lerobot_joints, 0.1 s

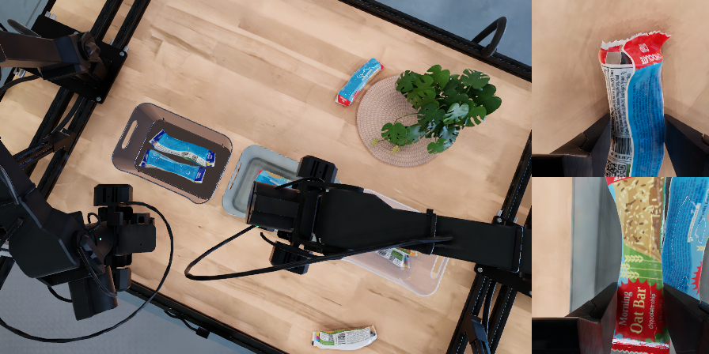R joints 14 120 95 -56 0 7, -100 -34 67, -4 15 -99, 99 11 -2, 26. L joints -51 113 72 -50 0 -76, -270 249 13, 2 3 -100, -91 -42 -3, 33. Camera -120 17 697, 9 4 -99, 41 -91 0
{"right_j1.pos": 14.1, "right_j2.pos": 120.1, "right_j3.pos": 94.7, "right_j4.pos": -55.6, "right_j5.pos": 0.2, "right_j6.pos": 7.2, "right_grip.pos": 33, "left_j1.pos": -50.9, "left_j2.pos": 113.3, "left_j3.pos": 71.9, "left_j4.pos": -50.0, "left_j5.pos": 0.3, "left_j6.pos": -76.4, "left_grip.pos": 42}

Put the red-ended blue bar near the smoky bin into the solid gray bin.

{"right_j1.pos": 14.0, "right_j2.pos": 121.8, "right_j3.pos": 93.1, "right_j4.pos": -52.1, "right_j5.pos": 0.1, "right_j6.pos": 7.0, "right_grip.pos": 0, "left_j1.pos": -50.9, "left_j2.pos": 113.7, "left_j3.pos": 72.1, "left_j4.pos": -50.3, "left_j5.pos": 0.4, "left_j6.pos": -76.4, "left_grip.pos": 0}
